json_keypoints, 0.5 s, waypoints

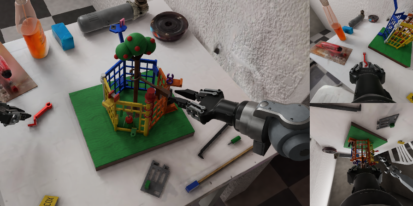R 464 -90 214, 79 47 -39, -51 86 1, 23. L 648 279 60, 32 -53 -79, -81 -58 6, 25. Camera 66 184 845, 51 -28 -81, -38 -92 8
{"right": {"points": [369.3, -146.6, 260.2, 475.4, -109.0, 213.4, 453.5, -71.8, 213.7]}, "left": {"points": [610.1, 342.4, 155.1, 629.9, 266.3, 61.8, 666.8, 292.5, 59.2]}}

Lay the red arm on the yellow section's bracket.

{"right": {"points": [369.1, -146.8, 259.8, 475.5, -109.4, 213.1, 453.2, -71.4, 213.6]}, "left": {"points": [629.2, 315.9, 112.0, 647.8, 239.0, 18.9, 685.1, 265.8, 15.6]}}
